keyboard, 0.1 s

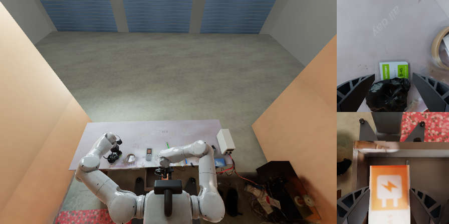R -14 1240 283, 0 95 -31, -100 -1 -3, 47. L -450 1205 471, 0 100 0, 76 0 -65, 73. Camera 1246, 1 78 62, 100 -1 0

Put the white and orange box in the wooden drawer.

R> f6 x44 L> f3
